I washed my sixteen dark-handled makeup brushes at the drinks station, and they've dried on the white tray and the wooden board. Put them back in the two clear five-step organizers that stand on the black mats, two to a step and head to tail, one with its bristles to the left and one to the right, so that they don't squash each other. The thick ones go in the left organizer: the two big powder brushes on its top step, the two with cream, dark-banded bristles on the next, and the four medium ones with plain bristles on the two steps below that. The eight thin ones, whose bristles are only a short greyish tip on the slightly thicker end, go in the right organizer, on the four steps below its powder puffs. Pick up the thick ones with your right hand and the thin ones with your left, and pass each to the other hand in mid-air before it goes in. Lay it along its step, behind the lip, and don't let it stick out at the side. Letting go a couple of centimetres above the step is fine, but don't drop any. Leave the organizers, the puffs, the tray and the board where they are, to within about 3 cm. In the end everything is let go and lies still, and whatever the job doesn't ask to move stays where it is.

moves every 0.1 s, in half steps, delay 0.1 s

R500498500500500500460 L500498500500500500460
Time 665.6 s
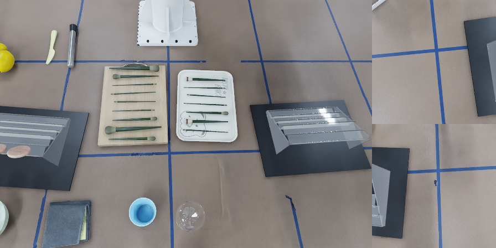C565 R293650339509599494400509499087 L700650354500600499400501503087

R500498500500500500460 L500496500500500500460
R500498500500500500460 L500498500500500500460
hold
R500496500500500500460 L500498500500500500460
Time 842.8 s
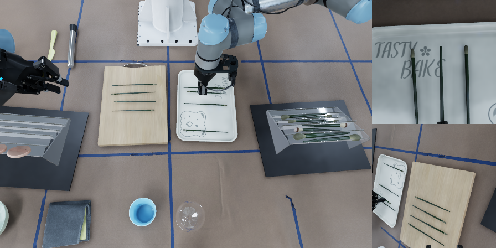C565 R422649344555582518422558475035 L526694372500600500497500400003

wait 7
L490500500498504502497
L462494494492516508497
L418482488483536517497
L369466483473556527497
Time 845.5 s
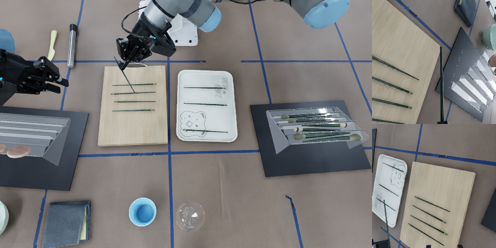C565 R422649344555582518422558475035 L458658369441572465438431463003

hold
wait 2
R514502501
R548508502498494504500
R594516511496488508500
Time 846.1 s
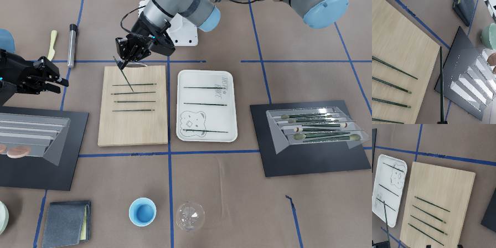C565 R423650344555582518422558475035 L458658369440572464438431464003

R645524525493480514500
R682530543491474518500
R701530562491470520500
R698528576491468520500
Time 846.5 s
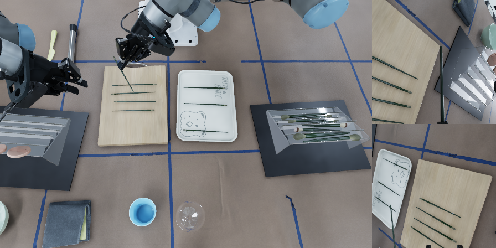C565 R437652346549585519421553469035 L458658369440572464438431464003

R676522581493468518500
R635514571493474514500
R589508553496482510500
R552504533498488506500
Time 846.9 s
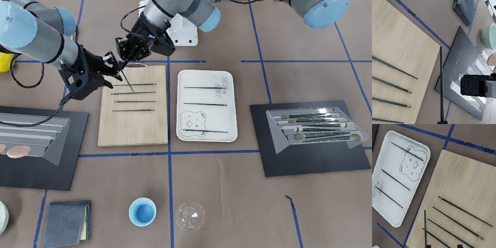C565 R459655355540589522422546458035 L458658369440572465438431464003

R529502519498494504500
R515500511
R510500506
R506500504
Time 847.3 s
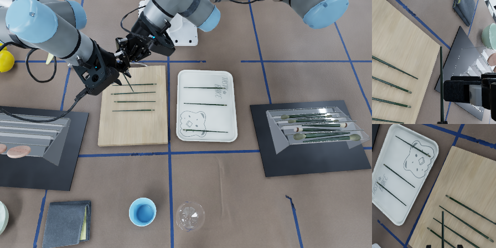C565 R463656358538590522422544455035 L458658369440572465438431464003

R504500504
hold
hold
hold
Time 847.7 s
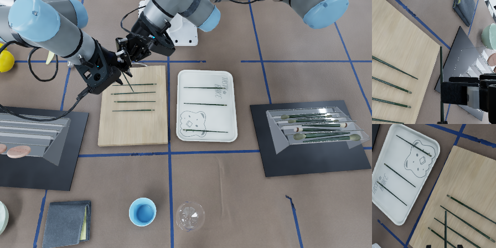C565 R464656358537590522422543454035 L458658369440572465438431464003

hold
hold
R500506502500500498484
R500512504500500498484
R500514504502500500484
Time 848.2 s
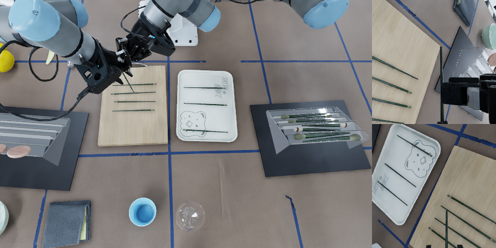C565 R464656358538590522423544454035 L458658369440572465438431464003

R500518506
R500520506502500500493
R500516506
R500514504
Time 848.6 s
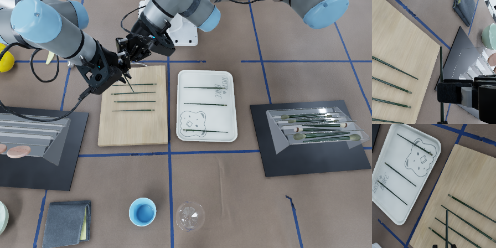C565 R464657359538590523423544454019 L458658369440572465438431464003

R498510502500502500480
R498508500500502502480
R498506500500502502480
R498504500
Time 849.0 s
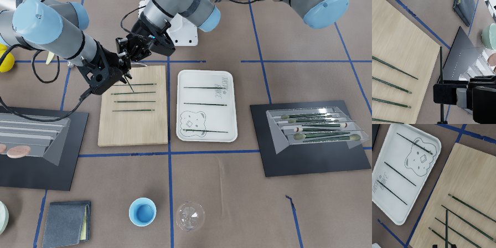C565 R464658359538590523423544454015 L458658369440572465438431464003

R498504500500500502489 L500500502500500500518
L500500502500500500518
L498500502500500500518
L498500500500498500518
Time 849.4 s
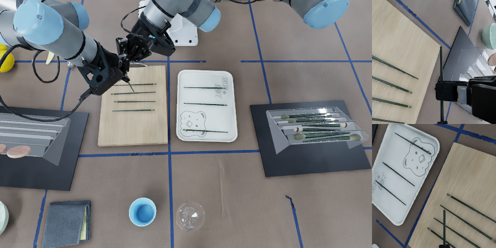C565 R464659359538590522422544455004 L458658369440572465438431464006

R498492498 L506492504500500500513
R496484498 L512486509
R492474496 L515480511
R490464492 L521478513
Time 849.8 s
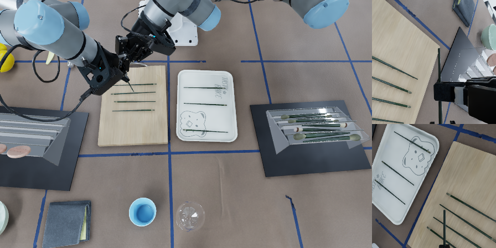C565 R464659360537590523422543454004 L458657369440572464438431464021

R490468492 L517482511
R492476492 L512488509
R496484494 L508494506
R498490496 L504498504
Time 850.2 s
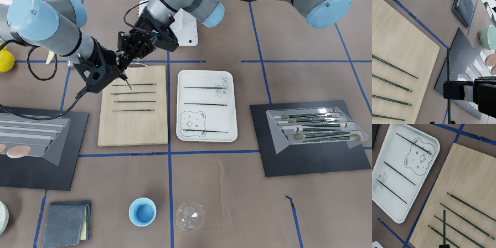C565 R463655359537590523422544454004 L460654371440572464438431464021

R498492496
R500494498
R500496498
hold
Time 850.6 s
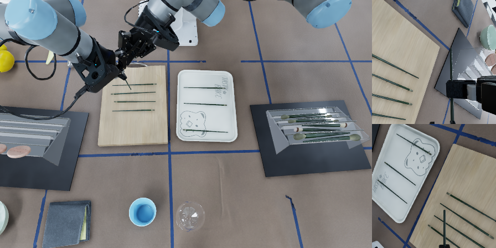C565 R463655359537590523422544454004 L461654371440572464438431464021

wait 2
R496506498498498500496
R480524495492496502496
R454552490482488505497
R423584484468480508497
